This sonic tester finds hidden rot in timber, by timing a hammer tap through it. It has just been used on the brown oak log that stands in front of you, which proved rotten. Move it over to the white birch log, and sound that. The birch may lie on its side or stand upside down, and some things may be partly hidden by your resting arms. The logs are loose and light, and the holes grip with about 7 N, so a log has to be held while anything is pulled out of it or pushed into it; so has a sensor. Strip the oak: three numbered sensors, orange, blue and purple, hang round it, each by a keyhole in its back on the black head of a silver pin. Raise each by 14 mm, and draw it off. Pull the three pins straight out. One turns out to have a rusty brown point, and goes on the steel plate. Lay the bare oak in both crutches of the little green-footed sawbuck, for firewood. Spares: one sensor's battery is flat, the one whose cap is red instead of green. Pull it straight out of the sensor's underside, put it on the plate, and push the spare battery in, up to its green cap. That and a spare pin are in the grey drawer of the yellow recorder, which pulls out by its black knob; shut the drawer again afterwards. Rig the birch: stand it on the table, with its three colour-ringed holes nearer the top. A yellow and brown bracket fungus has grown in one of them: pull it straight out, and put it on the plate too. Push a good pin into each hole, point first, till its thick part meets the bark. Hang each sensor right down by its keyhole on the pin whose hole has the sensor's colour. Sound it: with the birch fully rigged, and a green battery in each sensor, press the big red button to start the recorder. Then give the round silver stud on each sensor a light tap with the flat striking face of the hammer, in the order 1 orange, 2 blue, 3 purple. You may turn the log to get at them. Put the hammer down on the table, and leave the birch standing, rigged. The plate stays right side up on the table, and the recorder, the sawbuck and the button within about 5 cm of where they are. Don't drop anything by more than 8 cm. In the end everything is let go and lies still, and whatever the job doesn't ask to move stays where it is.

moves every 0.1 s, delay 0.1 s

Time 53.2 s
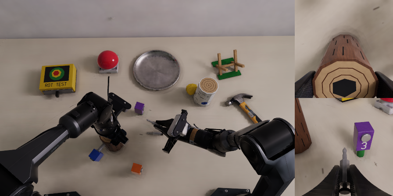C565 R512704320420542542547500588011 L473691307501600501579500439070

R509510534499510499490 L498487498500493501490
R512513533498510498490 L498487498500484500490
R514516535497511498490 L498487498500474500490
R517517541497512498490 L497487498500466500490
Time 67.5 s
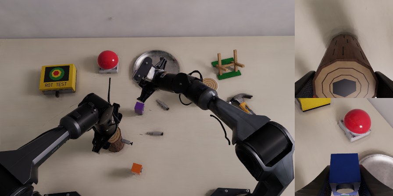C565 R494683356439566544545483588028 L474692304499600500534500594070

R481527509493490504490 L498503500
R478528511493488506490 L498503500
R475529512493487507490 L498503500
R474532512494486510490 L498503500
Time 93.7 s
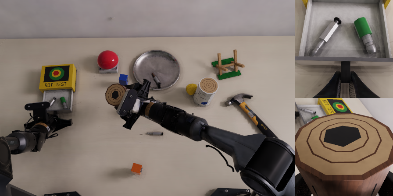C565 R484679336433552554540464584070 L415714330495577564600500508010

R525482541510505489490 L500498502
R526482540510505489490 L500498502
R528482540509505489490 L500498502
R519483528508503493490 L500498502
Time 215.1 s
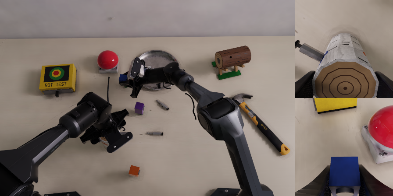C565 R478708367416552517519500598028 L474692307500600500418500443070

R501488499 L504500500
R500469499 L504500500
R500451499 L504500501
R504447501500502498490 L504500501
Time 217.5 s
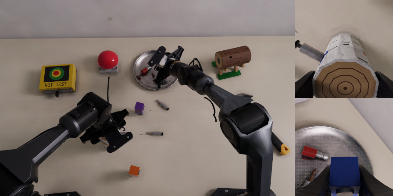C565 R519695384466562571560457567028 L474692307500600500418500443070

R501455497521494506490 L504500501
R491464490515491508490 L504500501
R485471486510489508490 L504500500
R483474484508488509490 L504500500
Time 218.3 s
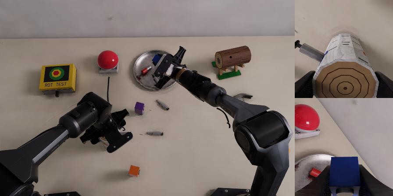C565 R512682375444541572553451569028 L474692307500600500418500443070

R482484466500484508490 L504500500
R484486467500485508490 L504500500
R484489464498485507490 L504500500
R486490462496485507490 L504500501
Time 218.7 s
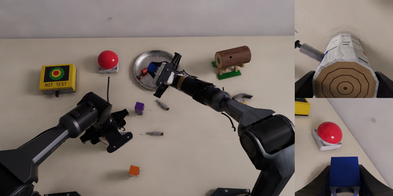C565 R506681362429537559543457579028 L474692307500600500418500443070

R488491464496486506490 L504500501
R489492462495485506490 L504500500
R490494459494485506490 L504500500
R492495461494486505490 L504500500
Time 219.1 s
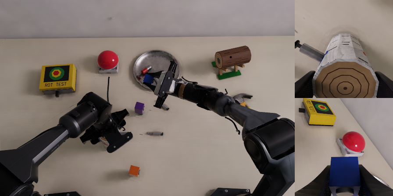C565 R503681350418537544532465588028 L474692307500600500418500443070

R493496460492486504490 L504500501
R495497458491486503490 L504500501
R497497460491487503490 L504500501
R498498459491487502490 L504500500
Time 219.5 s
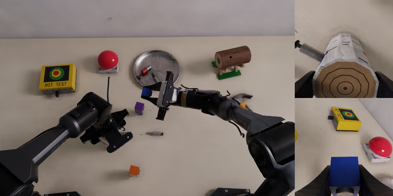C565 R501682336412539527519476595028 L474692307500600500418500443070

R500499457490487502490 L504500500
R501499460491488502490 L504500500
R503500459490488501490 L504500501
R504501458489488500490 L504500501
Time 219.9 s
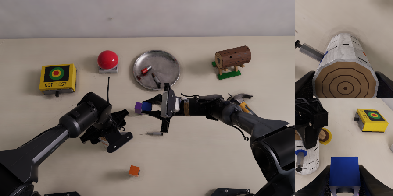C565 R501683323409541511506487599028 L474692307500600500418500443070

R504501461489489500490 L504500500
R504511468491490500490 L504500500
R504520476493492501490 L504500500
R503521483495494501490 L504500501
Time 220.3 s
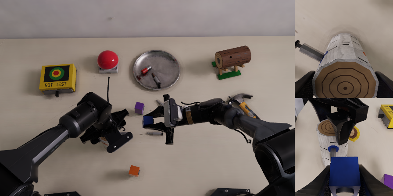C565 R502687311409542496495499600028 L474692307500600500418500443070

R500522490497497501490 L504500501
R497519495 L504500501
R495516498 L504500500
R495513499 L504500500
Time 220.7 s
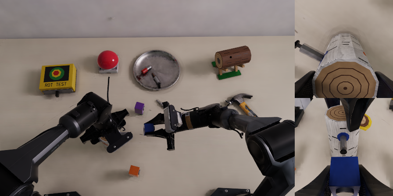C565 R503694309410543493493502600028 L474692307500600500418500443070

R495510498 L504500500
R496509498 L504500501
R497506498 L504500501
R495504498 L504500501
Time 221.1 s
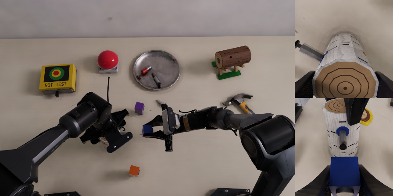C565 R502697309410542493493501600028 L474692307500600500418500443070

R493502498 L504500500
R491502498 L504500500
R493501500 L504500500
R495500501 L504500501
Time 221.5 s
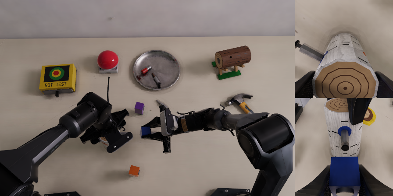C565 R500699308410542492493502600028 L474692307500600500418500443070

R497500502 L504500501
R498499503 L504500500
R499499503 L504500500
R499500503 L504500501
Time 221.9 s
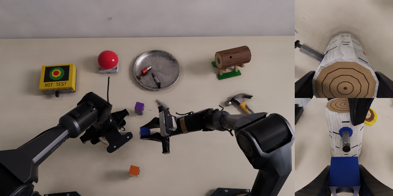C565 R499699308409542492493503600028 L474692307500600500418500443070

R499500503 L504500501
R499500502 L504500501
L504500500
L504500500
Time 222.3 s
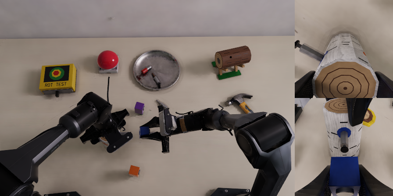C565 R499699308409541493493502600028 L474692307500600500418500443070

L504500500
L504500501
L504500501
L504500501
R495500500 L504500501
R492500500 L504500501
R492500500 L504500500
R493500500 L504500500
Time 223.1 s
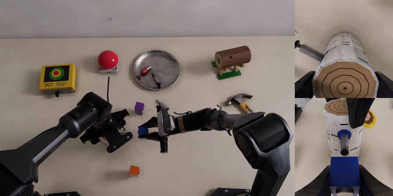C565 R497699308409541493492501600028 L474692307500600500418500443070

R493500500 L504500501
R492500500 L504500501
R492500500500500500490 L504500500
R494501500 L504500500
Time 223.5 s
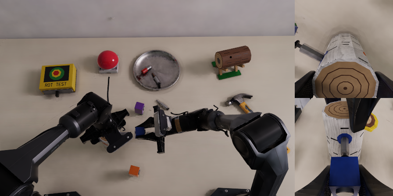C565 R495699308409541493492500600028 L474692307500600500418500443070

R495500500 L504500501
R497500501 L504500501
L504500501
L504500500
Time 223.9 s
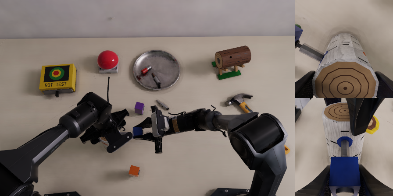C565 R493699308409541493492500600028 L474692307500600500418500443070

L504500501
L504500500
L504500501
L504500501
L504500501
L504500500
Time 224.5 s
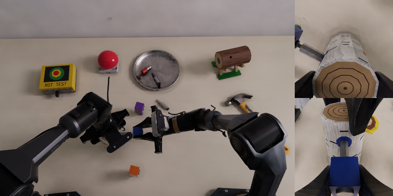C565 R493699308409541493492500600028 L474692307500600500418500443070

L504500500
L504500500
L504500500
L504500501
R497500499 L504500501
R493500499 L504500501
R490500499 L504500500
R489500499 L504500500
R492503500 L504500501
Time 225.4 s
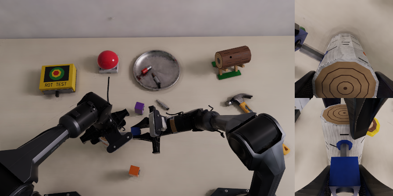C565 R491699308409541493492500600028 L474692307500600500418500443070

R496506500 L504500501
R499508500 L504500501
R499509500 L504500500
R499508500 L504500500
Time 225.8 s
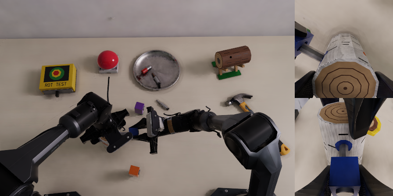C565 R489701308409542493493502600028 L474692307500600500418500443070

R500506499 L504500501
R500504499 L504500501
R500503499 L504500500
R500502499 L504500500
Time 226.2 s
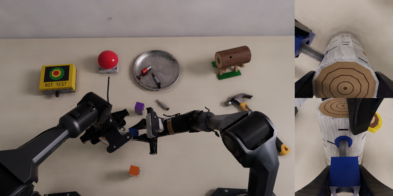C565 R489702308409542493492501600028 L474692307500600500417500443070

R500502499 L504500501
R500502499 L504500501
R500502499 L504500500
R500502499 L503500500
R500502499 L503500500
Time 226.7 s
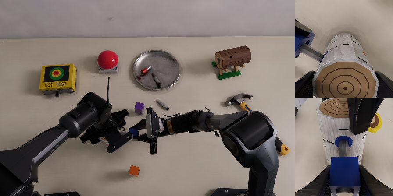C565 R489702308409541493492500600028 L474692307500600500417500443070

R500502499 L504500500
R500502499 L504500501
R500502499 L504500501
L504500501
L504500500
L504500500
R500502499499500500525 L504500500
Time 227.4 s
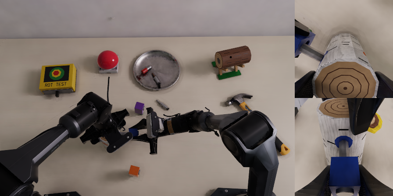C565 R489702308409541493492500600028 L474692307500600500417500443070

R500502499499500500525 L504500501
R501501500499500500516 L504500501
R502498500 L504500500
R511496501 L503500500
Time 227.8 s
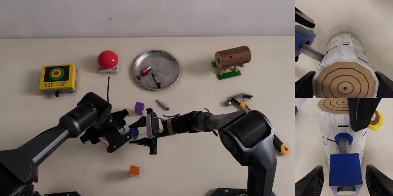C565 R489704308409541493493502600051 L474692307500600500417500444070

R519495500 L503500500
R531497502500500500479 L504500501
R539496504501500500479 L504500501
R530495502502499500489 L504500501
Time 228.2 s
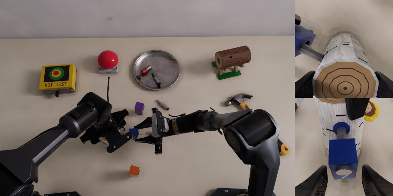C565 R497705309410543494495503600032 L474692307500600500417500444070

R530499503502500500500 L503500500
R533503505502501501500 L503501500
R539506507502502501500 L503500500
R542508505502503501500 L504500501
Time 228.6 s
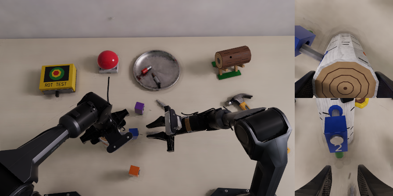C565 R506706312410543497497502600031 L474692307500600500417500444070

R542510502501503500500 L504500501
R541511499500502500500 L504500501
R529507498 L504500500
R525506496500501502500 L504500500
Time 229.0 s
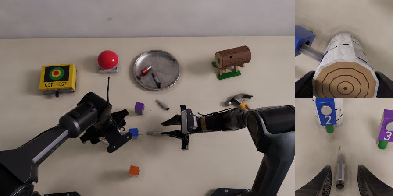C565 R521710315410544503503501600031 L474692307500600500417500444070

R523506494500502503500 L503500500
R522506494500502503500 L504500501
R509505494 L504500501
R497504495 L504500501
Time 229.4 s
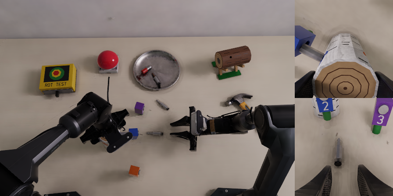C565 R527712315410543506507501600031 L474692307500600500417500444070

R492503495 L503500500
R490502496 L503500500
R493501498 L504500501
R493501498 L504500501
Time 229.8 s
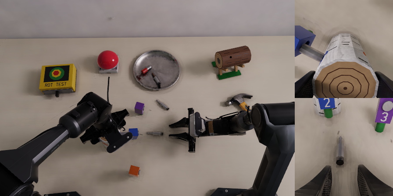C565 R525714314410543505506501600031 L474692307500600500417500444070

R493501499 L504500500
R492501499 L503500500
R493500500 L503500500
R496499500 L504500501
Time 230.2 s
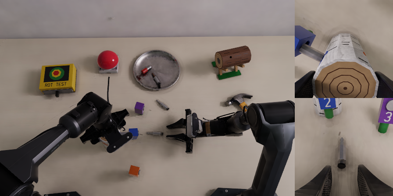C565 R523715314410542504506502600031 L474692307500600500417500444070

R498498501 L504500501
R500498500 L504500501
R500498500 L503500500
R500498500 L503500500
L503500500
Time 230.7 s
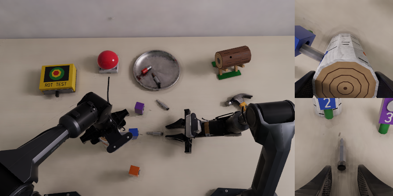C565 R522715314410542505506501600031 L474692307500600500417500444070

L504500501
L504500501
L504500501
L503500500
L503500500
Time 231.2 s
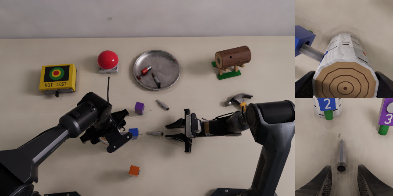C565 R522715314409542505506501600031 L474692307500600500417500444070

L504500501
L504500501
R493503500 L503493500
R487506500 L503487500
R481510499 L503485500
R477513500 L503483501
R481511501 L504484504502495497490
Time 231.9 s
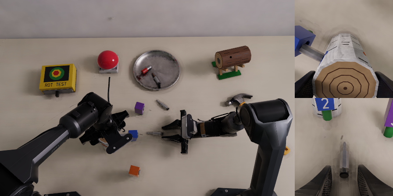C565 R517717313409541503504501600031 L473692305498600497417496445070

R485509502 L506485508503490496490
R492505503 L508485511505473495490
R497504502 L509485512506456495490
R500504502 L508485513506443496490
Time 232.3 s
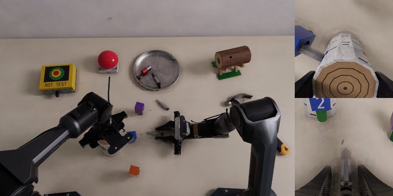C565 R513718313409541504504501600031 L473691303497600494430494428070

R501504501 L508485515507437496490
R501504501500501499476 L508486515508435496490
R501504501500501499476 L508486516508434496490
R501504501500501498489 L508485516508434496490
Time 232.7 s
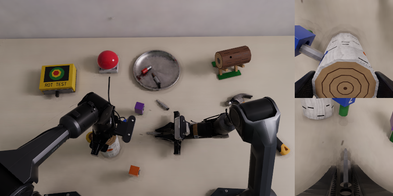C565 R513718313408540504504501600015 L472691303497600494484493402070

R502504501 L508485517508434496490
R502504500 L508485517509436496490
R502504500 L508485517509438496490
R502498500 L508485517509454495490
